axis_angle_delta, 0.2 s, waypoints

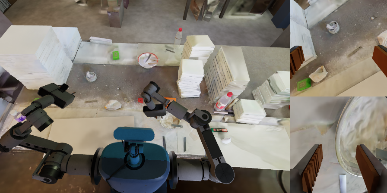R 357 -135 81, 0 -35 -94, -1 -94 35, 33. L 370 403 371, 77 0 -64, -35 -84 -41, 68. Camera -103 -46 1084, 53 2 -85, 4 -100 1

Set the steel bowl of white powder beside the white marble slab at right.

right position: 0.1 -0.7 -1.7; rotation: 0.37 -0.64 -0.67 0.8; gripper: 3.1
left position: 0.0 0.0 0.0
